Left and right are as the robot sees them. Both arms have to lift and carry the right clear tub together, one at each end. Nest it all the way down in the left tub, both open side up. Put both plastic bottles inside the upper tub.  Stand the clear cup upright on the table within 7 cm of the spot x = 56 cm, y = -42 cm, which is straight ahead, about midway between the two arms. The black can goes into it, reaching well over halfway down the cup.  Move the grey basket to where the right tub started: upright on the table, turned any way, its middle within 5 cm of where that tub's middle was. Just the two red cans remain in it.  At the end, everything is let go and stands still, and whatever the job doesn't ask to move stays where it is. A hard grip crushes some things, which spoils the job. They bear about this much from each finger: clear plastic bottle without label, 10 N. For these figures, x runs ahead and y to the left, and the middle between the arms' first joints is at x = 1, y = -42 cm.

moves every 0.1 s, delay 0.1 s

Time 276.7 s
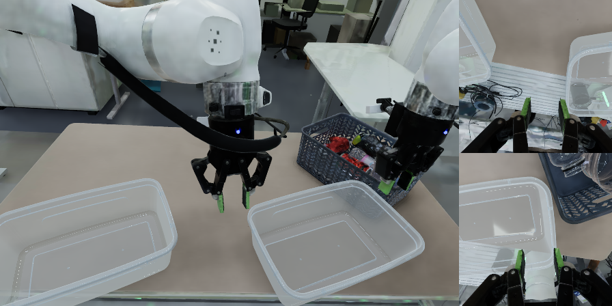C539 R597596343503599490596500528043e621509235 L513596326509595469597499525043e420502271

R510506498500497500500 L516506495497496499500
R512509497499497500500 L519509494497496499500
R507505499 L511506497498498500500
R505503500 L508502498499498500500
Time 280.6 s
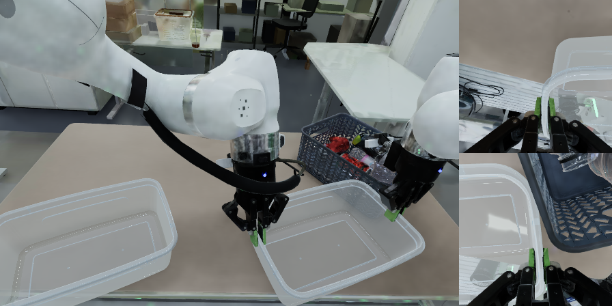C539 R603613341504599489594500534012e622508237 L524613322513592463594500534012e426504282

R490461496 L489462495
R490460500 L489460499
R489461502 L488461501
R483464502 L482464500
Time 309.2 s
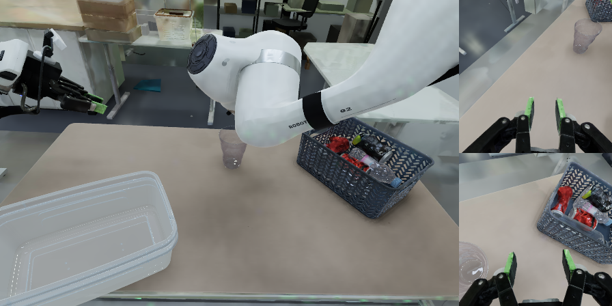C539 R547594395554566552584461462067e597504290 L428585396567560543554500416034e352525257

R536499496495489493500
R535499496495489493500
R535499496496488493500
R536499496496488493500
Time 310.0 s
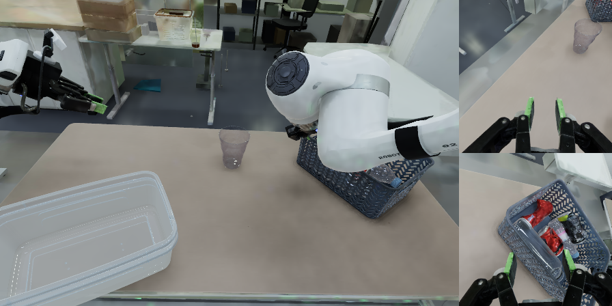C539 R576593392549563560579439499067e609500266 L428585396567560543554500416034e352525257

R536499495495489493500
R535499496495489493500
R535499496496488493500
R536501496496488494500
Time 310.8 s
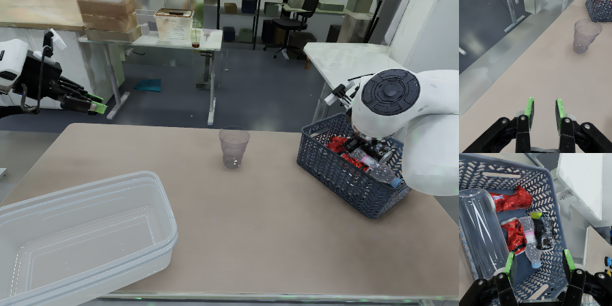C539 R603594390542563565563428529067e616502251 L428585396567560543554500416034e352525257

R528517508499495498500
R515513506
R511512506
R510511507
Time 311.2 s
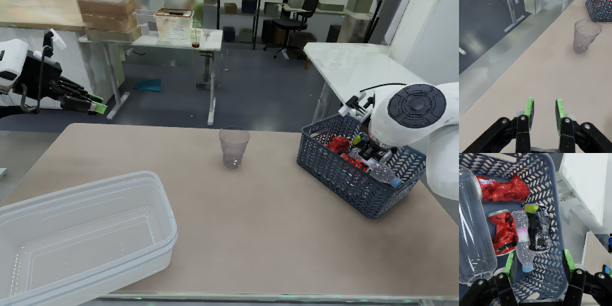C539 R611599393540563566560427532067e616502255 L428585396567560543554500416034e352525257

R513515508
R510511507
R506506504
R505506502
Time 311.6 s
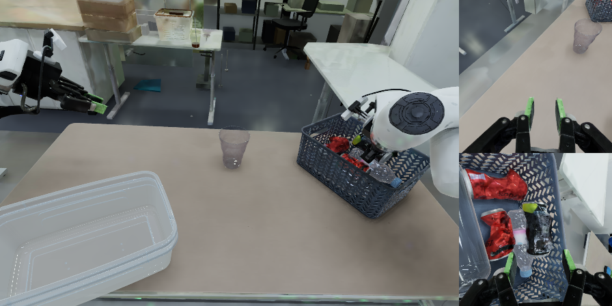C539 R616603395541563566560427532067e615501260 L428585396567560543554500416034e352525257

R506507503
R506506504
R505506503
R504506502
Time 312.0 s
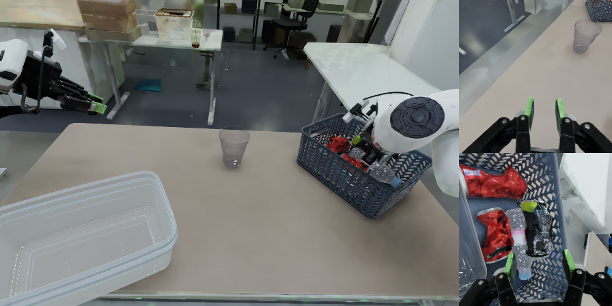C539 R618606397541563566560427532067e615500263 L428585396567560543554500416034e352525257

R504506502
R503503502
hold
hold
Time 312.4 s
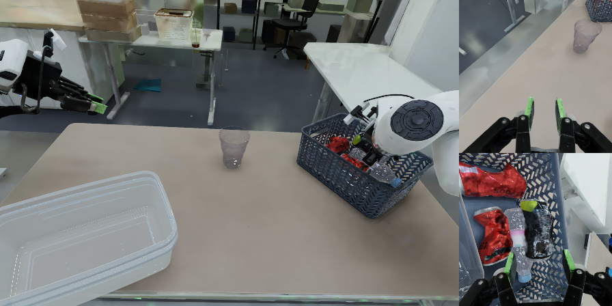C539 R619607397541563566560427532067e615500265 L428585396567560543554500416034e352525257

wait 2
R505507503
R509512507500501499500
R511516510
R509513511500501500500
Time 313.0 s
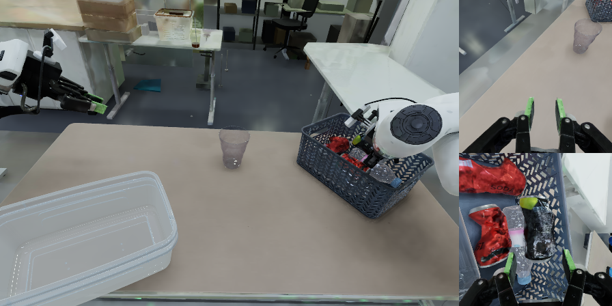C539 R622611399542563566560427532067e614500269 L428585396567560543554500416034e352525257

R508510508
R506507506
R505506505
R505505504
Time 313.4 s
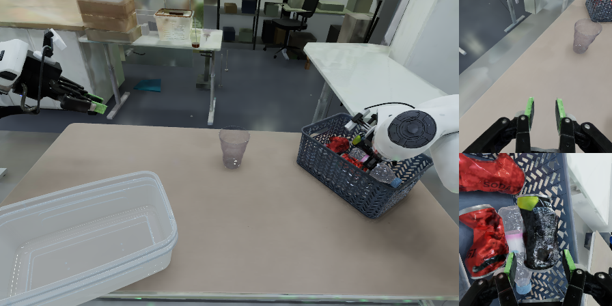C539 R625615402542563566560427531067e615500276 L428585396567560543554500416034e352525257

R505505503
R504505504
R504505504
R503504503
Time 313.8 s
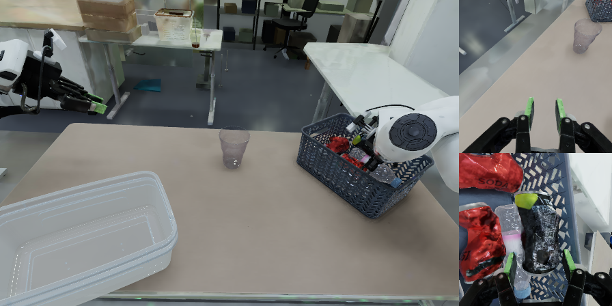C539 R627617403542563566560427531067e615500278 L428585396567560543554500416034e352525257

R501501502
R500500501
R500500501500501500460
R501501501500501500460
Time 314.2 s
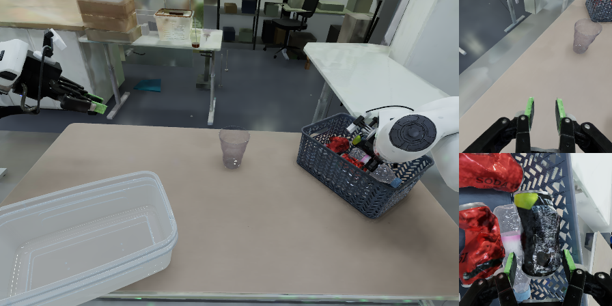C539 R627617403542563566561427531063e615500279 L428585396567560543554500416034e352525257

R501501501500501500460
R500501501500500500460
R500500500500500500460
R500500500500500500460
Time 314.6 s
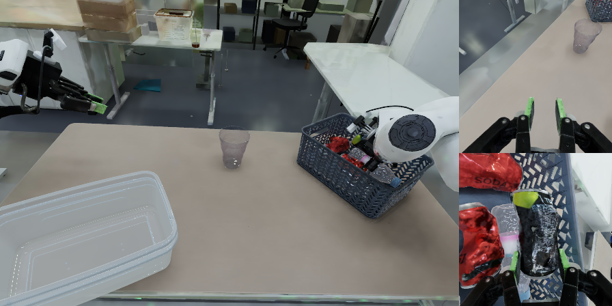C539 R627617403542563565561427531054e615500279 L428585396567560543554500416034e352525257

R493492496500500499460
R487484492
R483465488499496494490
R486455487497492489490
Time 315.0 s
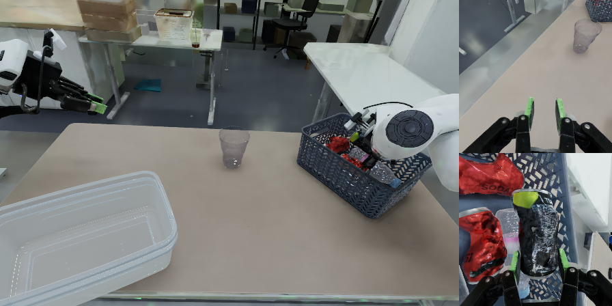C539 R623611402543562566557425534054e614500272 L428585396567560543554500416034e352525257

R487453489497491486490
R486459491496490485490
R481469495496490485490
R478474497496490485490
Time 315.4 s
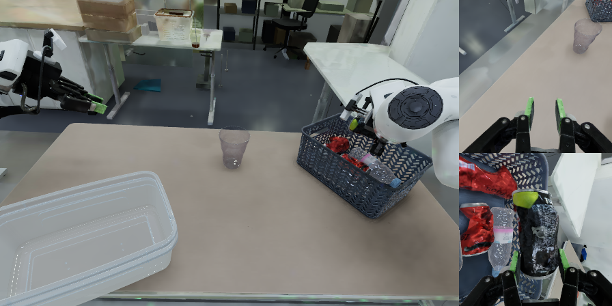C539 R616592399544556570533417545054e614501258 L428585396567560543554500416034e352525257

R472484499497490485490
R469489500497490485490
R468493501497490485490
R468495503497490486490
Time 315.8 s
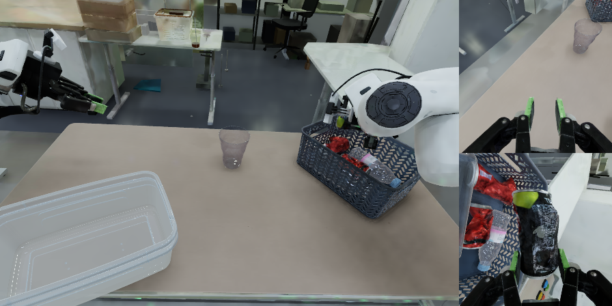C539 R603587399545549575506415553054e613501255 L428585396567560543554500416034e352525257

R467495503497490486490
R468495503497490485490
R468495503497491485490
R468495503497491486490
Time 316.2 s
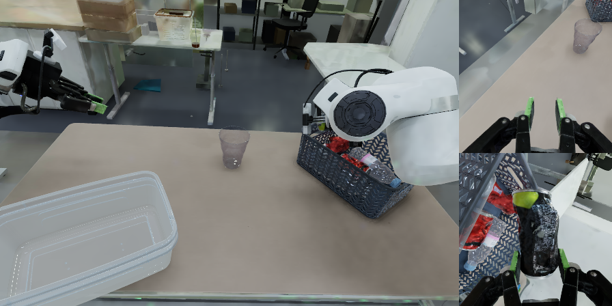C539 R589585401543544579479420556054e611501259 L428585396567560543554500416034e352525257

R467494504497490486490
R467495503497490486490
R468495503497490486490
R467495503497490486490
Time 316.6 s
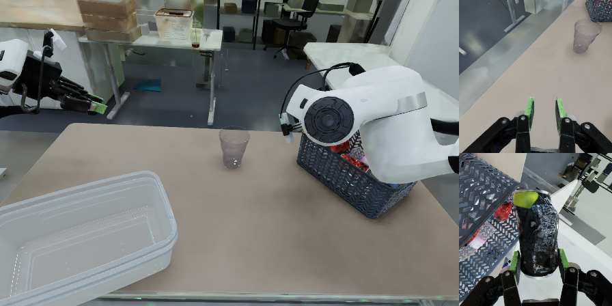C539 R574584402539540583455430555054e609500264 L428585396567560543554500416034e352525257

R467494503498490486490
R467495503498490485490
R467496503497490485490
R467495504497490486490
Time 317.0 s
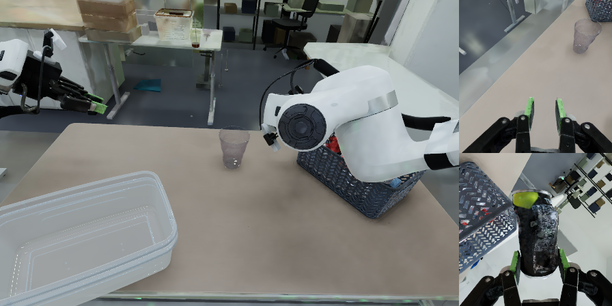C539 R560582404533536587433445549054e606500270 L428585396567560543554500416034e352525257

R467494504497490486490
R467495503497490485490
R467496503498491486490
R467496503498491487490
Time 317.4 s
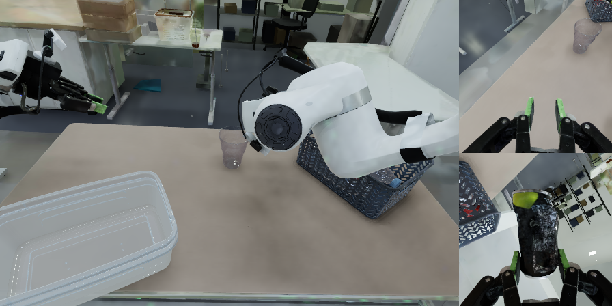C539 R546580405527534590416463540054e603501275 L428585396567560543554500416034e352525257

R467498503497491487490
R467498503497491487490
R466500503498492488490
R468502503498493489490
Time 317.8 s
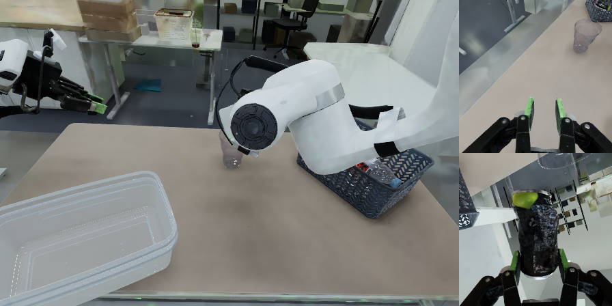C539 R531580406521534592406481529054e600502282 L428585396567560543554500416034e352525257

R481501503499496493490
R485500503500497495490
R484501501500496494490
R480503501499496495490
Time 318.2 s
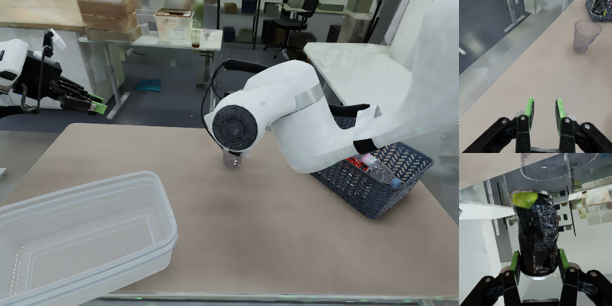C539 R523581408518534592403491522054e597503287 L428585396567560543554500416034e352525257

R486502502499498496490
R490500502499498497490
R491500500500498497490
R492501500500498497490
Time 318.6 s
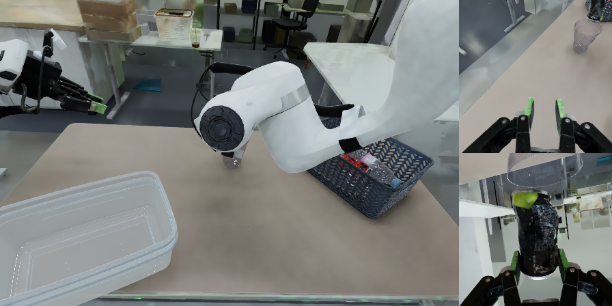C539 R518582408516534592402496519054e595504291 L428585396567560543554500416034e352525257

R493501501
R493500501500499498490
R493499500500498497490
R494500500
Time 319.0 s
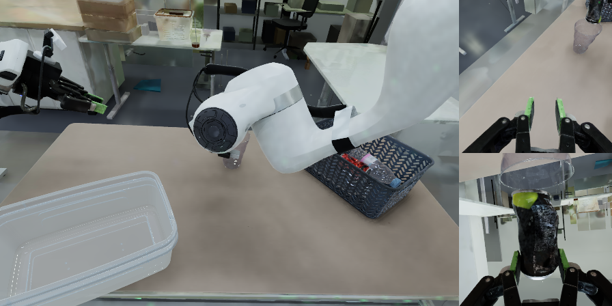C539 R515583408516534593401499517054e594505293 L428585396567560543554500416034e352525257

R497500501
hold
hold
hold
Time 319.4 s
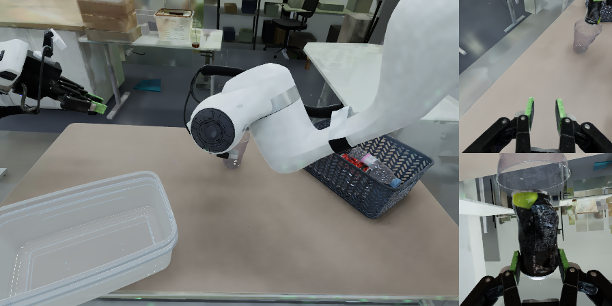C539 R514583409515534593401500517054e593506294 L428585396567560543554500416034e352525257

hold
R500510500
R500521500
R499531501
R498530502
R499517502
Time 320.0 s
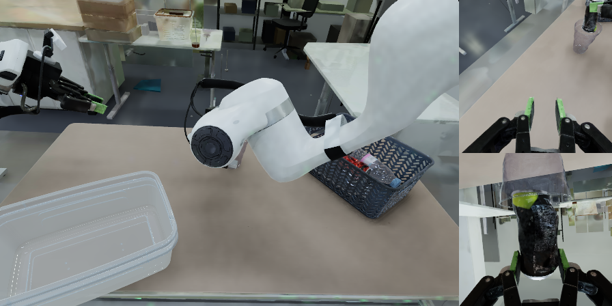C539 R514593409516534593401500517054e591507298 L428585396567560543554500416034e352525257

R499514501
R499514501
R499520501
R500514502
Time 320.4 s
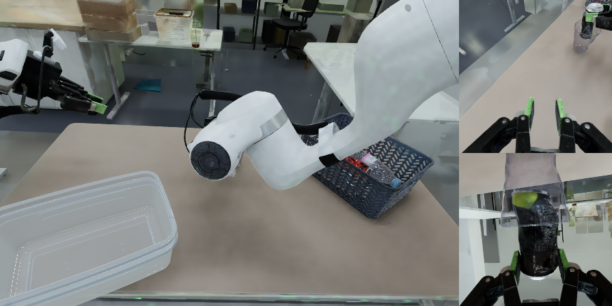C539 R514600409516534593401500517054e590509301 L428585396567560543554500416034e352525257

R500508501
R499507500
R499510500
R500509501
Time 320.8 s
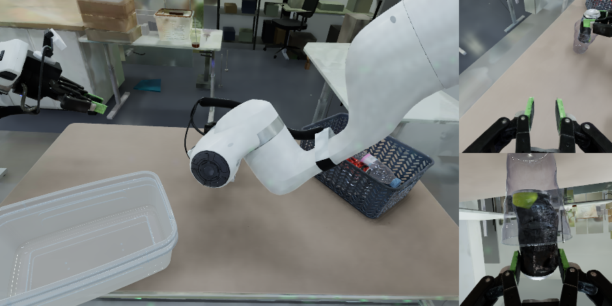C539 R513604409516534593401500517054e588511303 L428585396567560543554500416034e352525257

R500507502
R500507501
R499507501
R499504501
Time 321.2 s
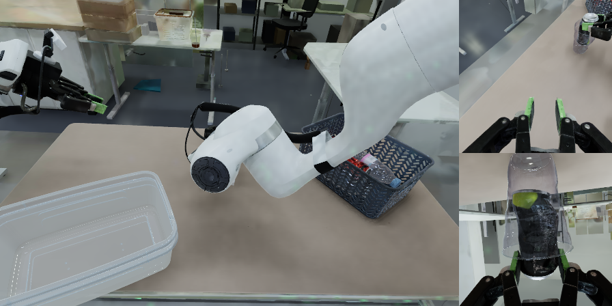C539 R513606409516534593401500517054e587512305 L428585396567560543554500416034e352525257

hold
hold
hold
R500500500500500500518
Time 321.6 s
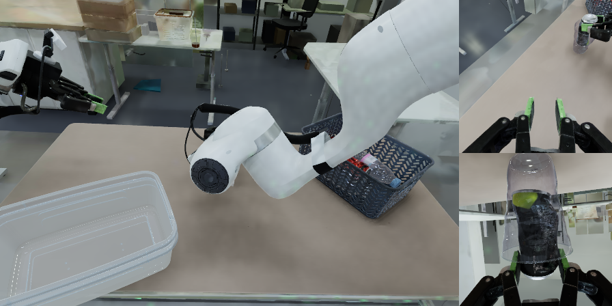C539 R513606410516534593401500517054e587512305 L428585396567560543554500416034e352525257

R500500500500500500518
R500499500500500500518
R500500500500500500511
hold
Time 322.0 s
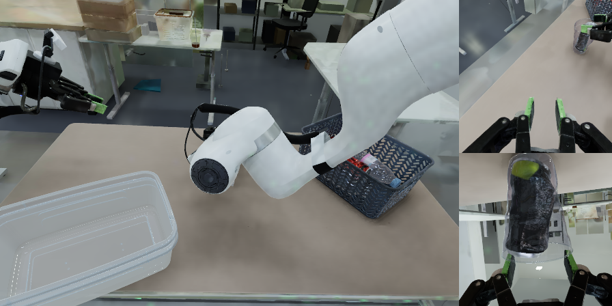C539 R513606410516534593401500517073e587512305 L428585396567560543554500416034e352525257

hold
hold
R500489497
R500479494
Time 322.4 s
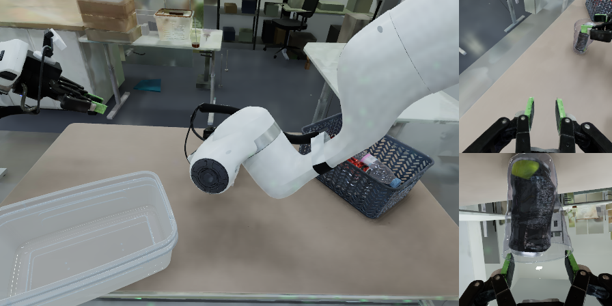C539 R513606410515534593401500517073e588511303 L428585396567560543554500416034e352525257

R508469488500504503500
R516469484500507506500
R525479484501511508500
R529489486502513510500
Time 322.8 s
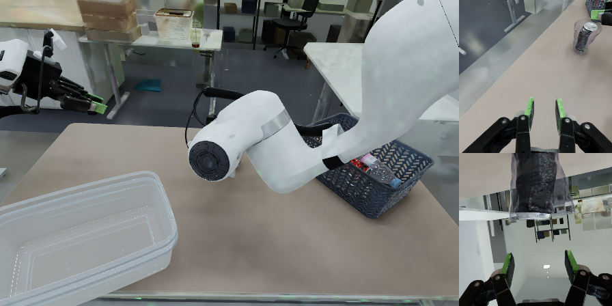C539 R518593404521534592404491526073e591507296 L428585396567560543554500416034e352525257

R532499488502514511500
R531500489502514512500
R533498489502514512500
R532499489502514511500
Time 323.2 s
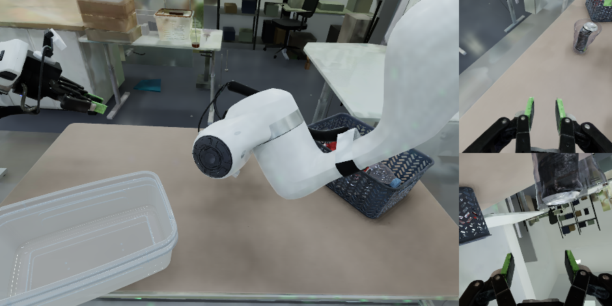C539 R531592400534536587415473545073e594504290 L428585396567560543554500416034e352525257

R532500488502514511500
R532500488503514512500
R532499489503513512468
R533499489502513511468
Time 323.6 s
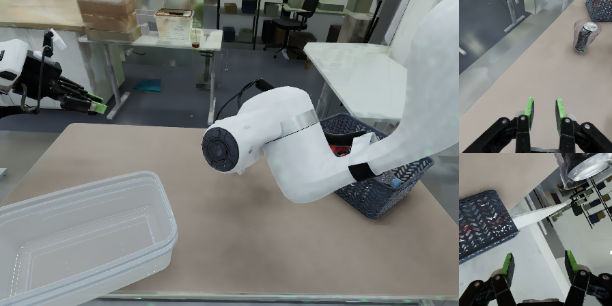C539 R545592395545538581432457559068e597503284 L428585396567560543554500416034e352525257

R532500489501514512472
R531500488502514512483
R531500489502514512493
R531501488502513512500
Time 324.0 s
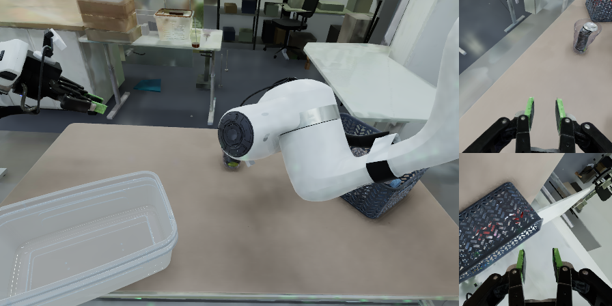C539 R558592390554544572454444569041e601501278 L428585396567560543554500416034e352525257

R531501489502513512500
R532501488502513512500
R531501488502514512500
R531500489502514512500
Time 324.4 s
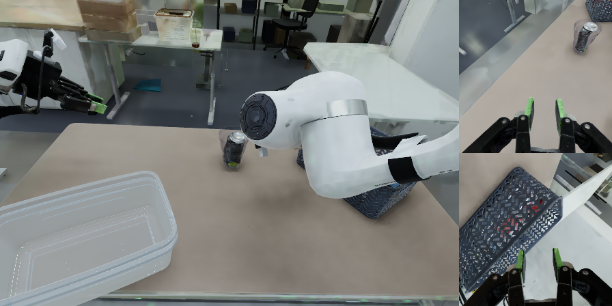C539 R571592386559552562480435573041e606500270 L428585396567560543554500416034e352525257

R531500489502513512500
R531501489502513512500
R531501488502513512500
R530501489502514512500
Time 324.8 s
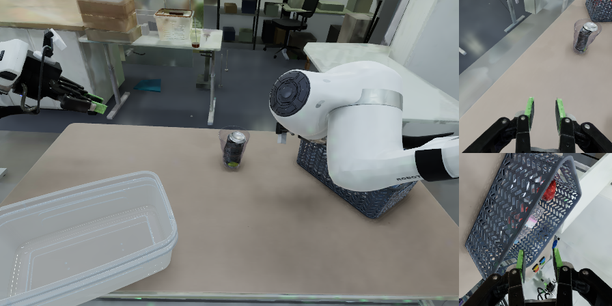C539 R584592381561560552507431572041e610501262 L428585396567560543554500416034e352525257

R530501489502513512500
R530500489502513512500
R530501488502513512500
R530501489502513512500
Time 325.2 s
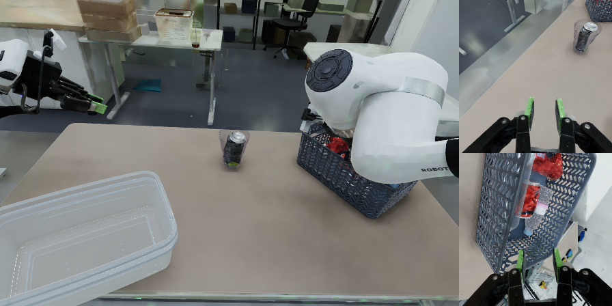C539 R599592376559570540537432563041e615502252 L428585396567560543554500416034e352525257

R530502490502513512500
R530502490502513512500
R530505492502513512500
R530508494502512511500
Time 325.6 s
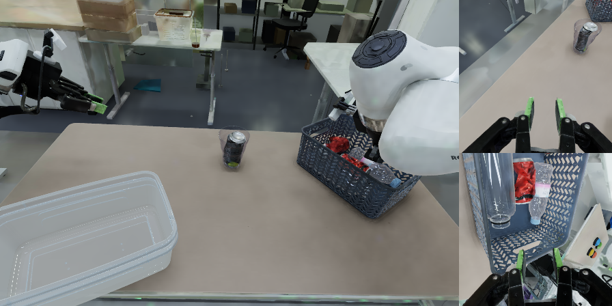C539 R610593372554578533558438552041e618504247 L428585396567560543554500416034e352525257

R528516499502509508500
R524519503501506506500
R513514503501502503500
R509512506
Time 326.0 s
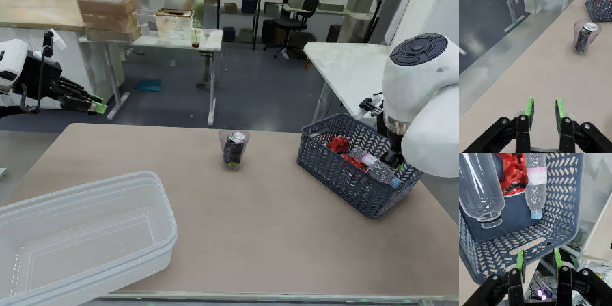C539 R620599372550582529569443545041e618504246 L428585396567560543554500416034e352525257

R507513506500500500500
R510516507
R507511507
R504507505
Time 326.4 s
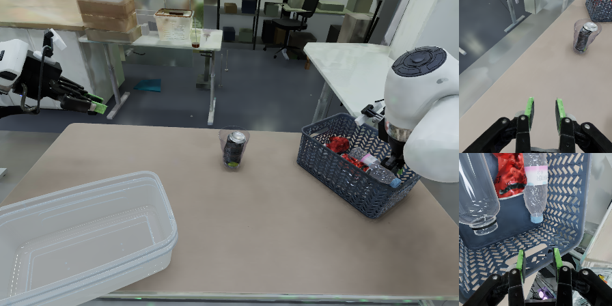C539 R623604375549582529569443545041e617503250 L428585396567560543554500416034e352525257

R504507503
R505508503
R504506503
R503505504
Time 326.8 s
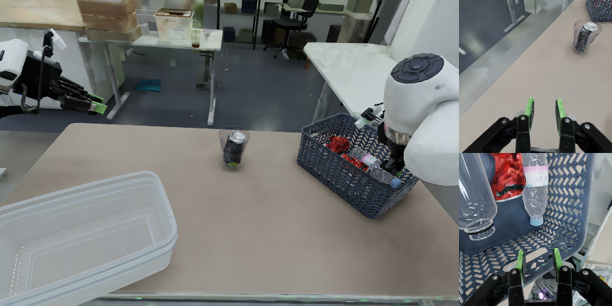C539 R624607376549582529569443545041e616502253 L428585396567560543554500416034e352525257

R503506504
R503506503
R502503502
hold
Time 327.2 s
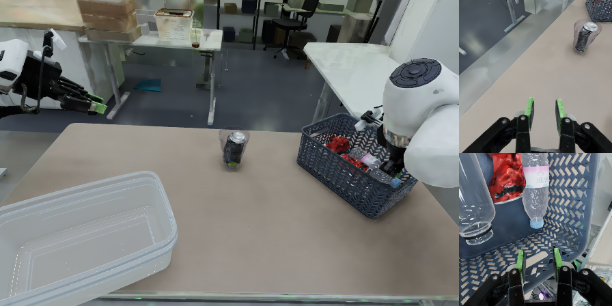C539 R625609376549582529569443545041e616502255 L428585396567560543554500416034e352525257

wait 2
R505507504500501502500
R508515508499501503500
R512523512497501504500
R511524513497501504500
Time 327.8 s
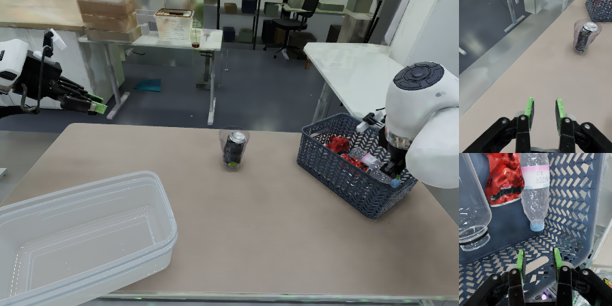C539 R628615379547584527572446545041e616501260 L428585396567560543554500416034e352525257

R512523513498500503500
R511523511498500502500
R507515507
R505511507
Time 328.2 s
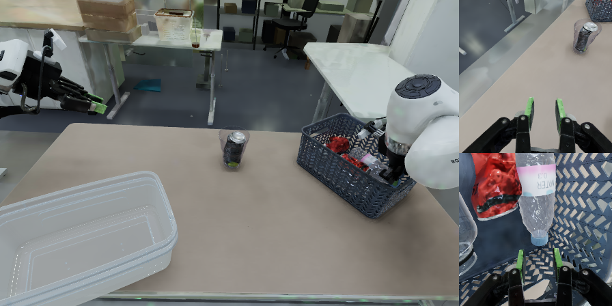C539 R633624383544587524574450546041e615500272 L428585396567560543554500416034e352525257

R505510505
R506514505
R504510505
R503506504
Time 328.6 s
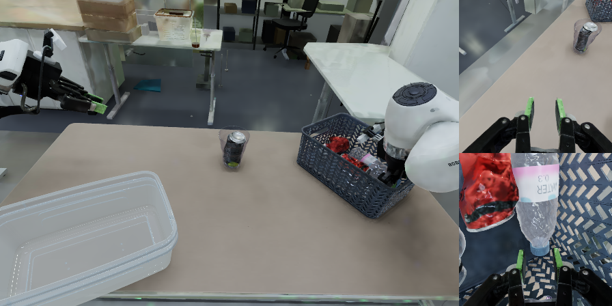C539 R635628385544587524574450546041e615500277 L428585396567560543554500416034e352525257

R503505503
R503507503
R502507504
R502507503
